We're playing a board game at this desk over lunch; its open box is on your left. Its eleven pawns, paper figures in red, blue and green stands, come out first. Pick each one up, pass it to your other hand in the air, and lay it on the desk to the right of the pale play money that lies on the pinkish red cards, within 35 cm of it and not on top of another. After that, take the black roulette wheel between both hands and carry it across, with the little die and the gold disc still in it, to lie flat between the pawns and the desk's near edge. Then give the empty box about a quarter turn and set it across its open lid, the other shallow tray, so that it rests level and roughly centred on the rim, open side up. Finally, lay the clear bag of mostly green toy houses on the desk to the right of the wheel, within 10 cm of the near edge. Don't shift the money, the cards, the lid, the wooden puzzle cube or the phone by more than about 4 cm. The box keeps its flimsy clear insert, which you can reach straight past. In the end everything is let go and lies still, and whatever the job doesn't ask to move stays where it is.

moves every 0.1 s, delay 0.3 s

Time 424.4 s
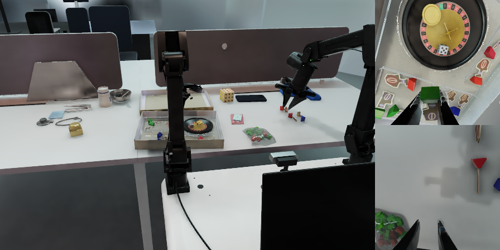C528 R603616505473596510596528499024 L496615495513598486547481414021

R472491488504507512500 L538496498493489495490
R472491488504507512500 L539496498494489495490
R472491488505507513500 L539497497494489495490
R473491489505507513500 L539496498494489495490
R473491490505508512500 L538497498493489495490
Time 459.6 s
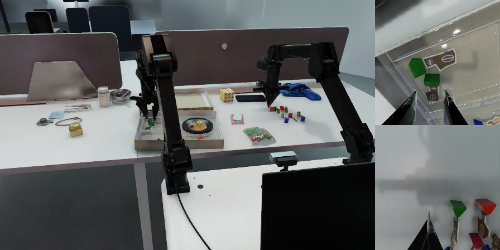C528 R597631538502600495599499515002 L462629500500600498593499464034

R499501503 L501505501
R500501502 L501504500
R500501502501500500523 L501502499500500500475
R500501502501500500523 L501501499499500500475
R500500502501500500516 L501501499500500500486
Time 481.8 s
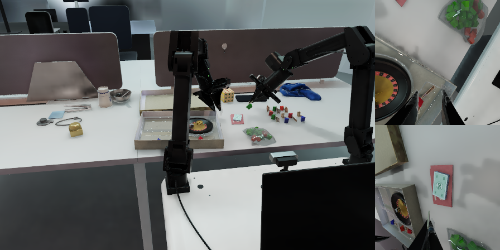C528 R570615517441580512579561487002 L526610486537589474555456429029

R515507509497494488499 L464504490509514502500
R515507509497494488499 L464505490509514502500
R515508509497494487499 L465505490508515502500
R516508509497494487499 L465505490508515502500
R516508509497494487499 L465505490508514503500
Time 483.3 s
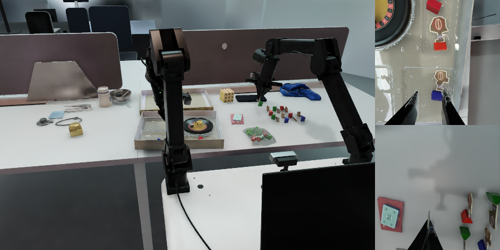C528 R584620537486599500599514508001 L482617470522597491505490401029

R508509498497497493499 L486503495503506502500
R506506497497498495499 L491502497502504501500
R505505496497498496499 L492503497502504501500
R504506495497498495499 L492504497502505501500
R504507496498498494499 L491504497502505501500
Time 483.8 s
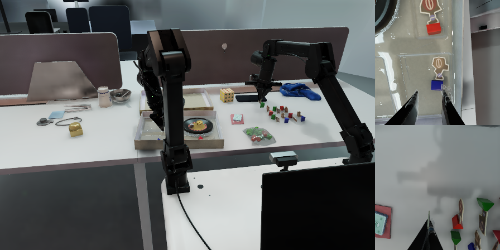C528 R586623539493600499599507512001 L477619468520598494495495400029

R504507496497497494499 L491504497503505502500
R504506496497497494499 L491505497503505502500
R505505495497498495499 L493503498502504501500
R504504494497499497499 L495501499
R504503495 L497500499
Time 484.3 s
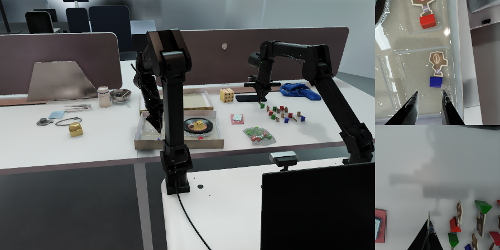C528 R586624539498600499599502515001 L475621467519598497488500401029

R504503496 L497500499
R504502496 L497500499
R504502495 L498500499
R503502496 L498500499
R502502498
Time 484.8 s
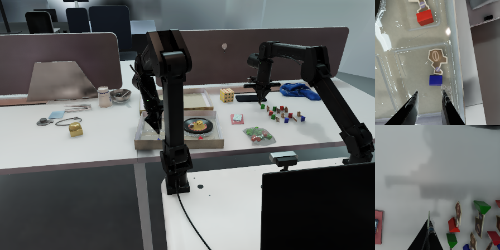C528 R586625539500600498599500516001 L474621467519598498486500401029

hold
hold
hold
hold
R500510500 L501514499496500506505
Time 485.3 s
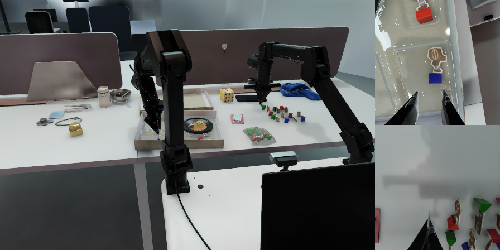C528 R587625538501600496599500516001 L473621467518598498486500401029

R500520500 L501527499493499511505
R500520501 L500529500492499515500
R499513504503500501499 L497523501492498516500
R499506504503500501499 L497515501495498510500
R499502503 L498510500498498505500
R499501503 L499505500
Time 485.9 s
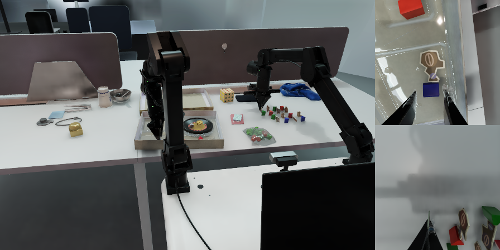C528 R587634537502600495599499516001 L474630467503599487485488402034

R499501503 L499504500
R499501503502500501523 L500502500501499500475
R499501503502500501523 L500502500500499500475
R499500502501500500517 L500501500500499500487
R499498502 L500501500500499500489
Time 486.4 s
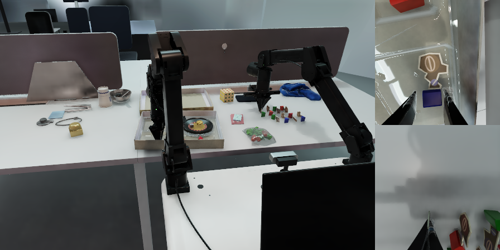C528 R587634537502600496599499516007 L474633467499599486486486402023

R500498501 L500501500500499500489
L500501500500499500489
hold
R500486499 L500486500
R500472500 L500472500
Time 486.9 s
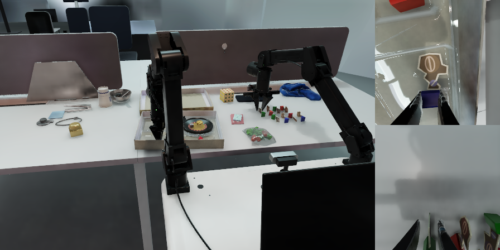C528 R587634538501600497599499516024 L474633467499599485487485402021

R499471498500503504500 L508466501499495499490
R499480494499506508500 L516468501496491498490
R497485490498507511500 L525476503494488497490
R494482491500508513500 L531481505494486497490
R492483489501507513500 L534487507494485497490
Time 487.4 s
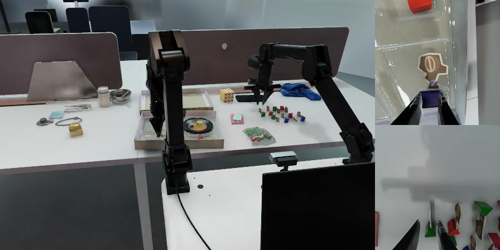C528 R587626537498600496599502514024 L476622468500599485492485401021

R490485488501507513500 L535489508494485497490
R490487488501507513500 L535491508494485497490
R490488488500508513500 L535492508494485497490
R490488487500508513500 L535493508494485497490
R490489487501508514500 L535494508494485497490
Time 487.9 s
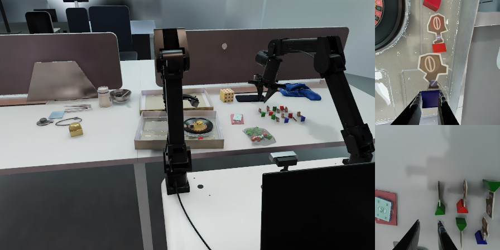C528 R586620530481598497598519503024 L490617473507597477512476404021

R489489487501507514500 L536494508495485497490
R489489488501507514500 L536495509495485496490
R488490487501507514500 L536495509495486496490
R489491486501508514500 L536496509494486497490
R488491487501508514500 L537496509494486497490
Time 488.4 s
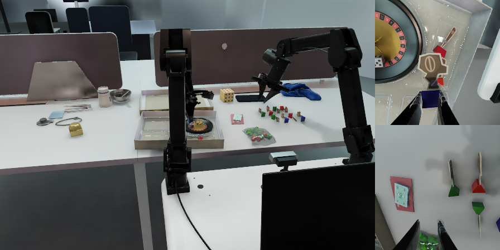C528 R583616522464593500593536491024 L506615478517595473531468410021

R487490487500507513500 L536496509494485497490
R487490487500507514500 L536496509494485497490
R487491485501506514500 L536496510495485497490
R487492486501507514500 L537497510495486497490
R486491487501507514500 L537497511495486496490
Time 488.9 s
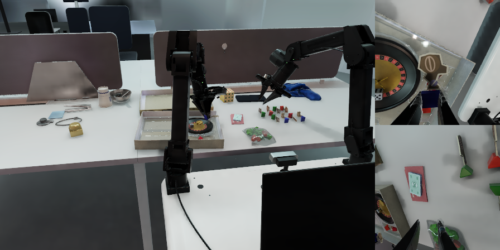C528 R581614515449586505584551480024 L522614483526592470548460422021

R486491487501507514500 L537498511495486496490
R486491487501506514500 L536497511495485496490
R485492487500506514500 L537497511495485496490
R486493488500506513500 L534497511496487497490
R488494493501504510500 L524497507497491497490
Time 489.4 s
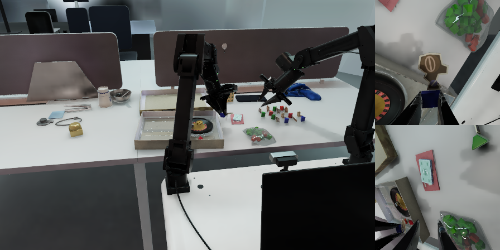C528 R577613506436576512571565471024 L539615488536588469562453437021

R489494496501503509500 L520497506497492497490
R490495496501503509500 L518497506497492497490
R490495495501503509500 L519498505498493498490
R491495497501502508500 L516497505499494498490
R491495499501502507500 L513496505499494498490
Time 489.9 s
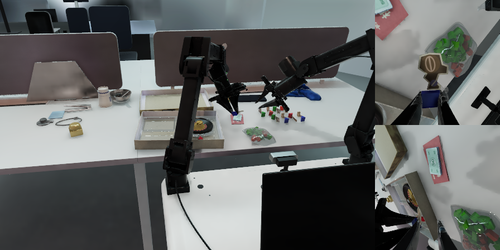C528 R573613502428567517559573465024 L549615491543585470570447451021

R492496500501502507500 L511496504499495497490
R492496500501502507500 L510497503499495497490
R493496501501502507500 L511497503499495497490
R492495500501502506500 L511498503498495498490
R493495500502501505500 L509498502499497498490
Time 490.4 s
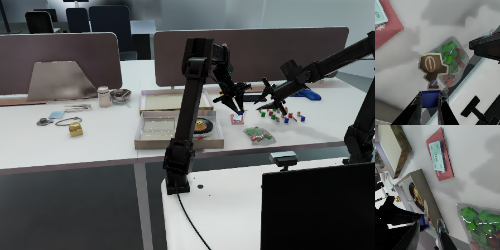C528 R571614500424562521552577462024 L554615493547584472573445459021

R495495501502500504500 L506497501
R497496503502500503500 L504496501
R497496502 L503496500
R497496501 L503496500
R498497501 L503496500
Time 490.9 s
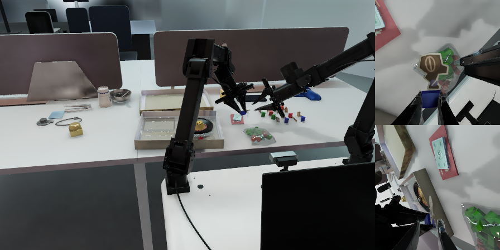C528 R570614500422558523547579462024 L557616494549583473575444464021

R498497501 L502497500
R498498500 L501497501
L501497501
L501498500
hold
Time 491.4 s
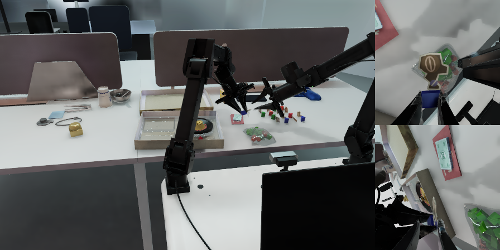C528 R569613500421557523546580463024 L557615493549582473574444464021

hold
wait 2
R493508503497502501500
R486516505494504503500
R485515506496504502500
R488509506499503501500
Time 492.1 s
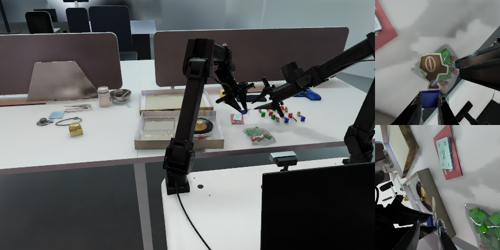C528 R568614500421556523546580462024 L557615493550582473574443463021

R493504505
R496501504
R499499504501501500476
R500499503501501500476
R500499502501501499489
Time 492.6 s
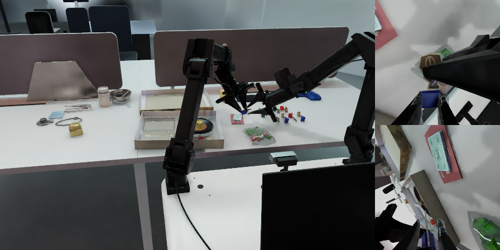C528 R563619501420556522543579457024 L557615493550582473574443463021

R499498503
R500498503
R500498503
R500498503 L500500500499500500515
R500498502 L499499500499500500515
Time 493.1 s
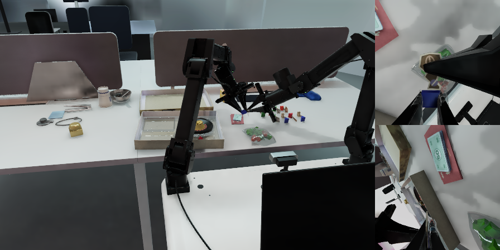C528 R563619501420556522543579457005 L557615494550582473574443463020

R500498501 L493489503499500500511
R500501498 L486481508
R504501500499496495497 L476484502503505502494
R509501502500492490497 L469493494505510504494
R513502504500490486497 L465499488507514506500
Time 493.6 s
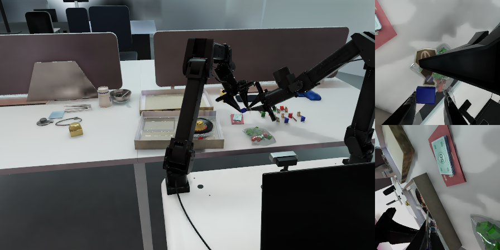C528 R563618503421556524543580457004 L556610495550582474574443463034

R517506503499489484497 L464501488508515506500
R518507503499489484497 L465504487508515506500
R518507503499489484497 L465505487508515506500
R518507503499489484497 L465505488509515506500
R519506504499489484497 L465505488509515506500
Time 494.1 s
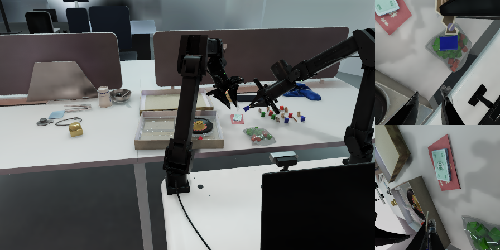C528 R568616507429569516561571465004 L543609490540587472568451446029

R520506504499489484497 L466506489509515506500
R520507504499489484497 L466506489509515506500
R520507503499489484497 L466507488509515506500
R521507503499489484497 L466507488509515506500
R520507503499489484497 L467507489509515506500
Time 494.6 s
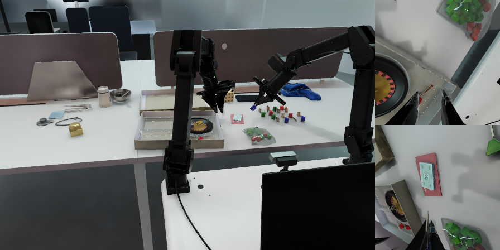C528 R575616511445583507580555477004 L528611483527593475557464426029

R520508504498489484497 L467508489509515506500
R520508504498490484497 L467508489509515506500
R521509503498490484497 L466509488508515506500
R520510502499490484497 L467509489508515506500
R518511502499490485497 L470509490507514506500
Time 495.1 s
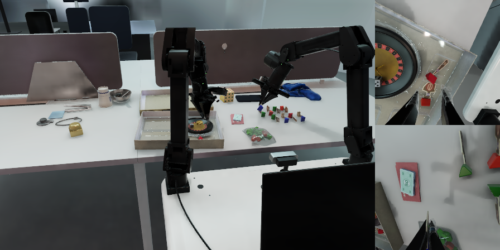C528 R582618516465594501593535491004 L514613476516597483541478411029

R513508500498493489497 L478506494506510505500
R511508499498494490497 L482506495505509504500
R509508498498494491497 L483507496505508504500
R508509497498494491497 L483507496504507504500
R507508497498495492497 L486505497503506504500
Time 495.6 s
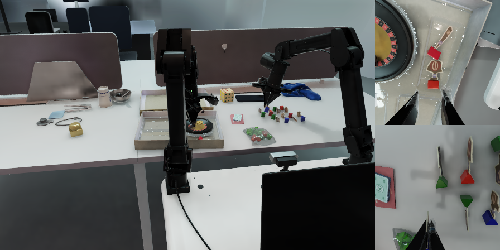C528 R588620519483599499598517503004 L504616470508599491524489404029

R505505496498497495497 L490503499502504503500
R505505496498497495497 L492504500502504503500
R504505496498496494497 L491505499503505503500
R504507496498496493497 L490506498503505503500
R504507496498496492497 L490506499503506504500
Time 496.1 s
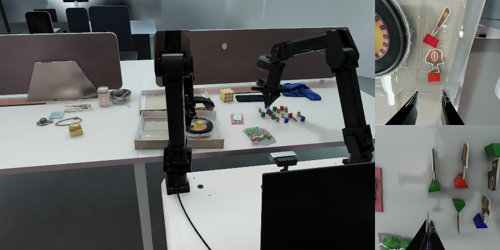C528 R589622520491600499599509509004 L500619469504600495516494401029

R505506496498496492497 L491506499503506504500
R505504495498497495497 L493503500502503503500
R505503495498498497497 L495501501
R504502496498499498497 L495501501
R504502496498500498497 L496501501
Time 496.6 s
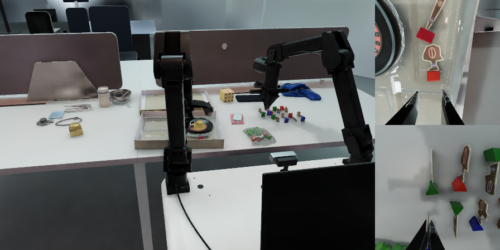C528 R589624520499600499599501515004 L498621467502600499508499400029

R504502496497500498497 L496501501
R504502496497500498497 L496501501
R503502497 L497501501
R502501498 L498501500
hold
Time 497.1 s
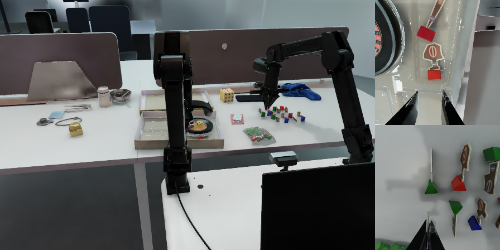C528 R589624519501600498599500515004 L498621468501600499508499400029

hold
hold
hold
hold
hold
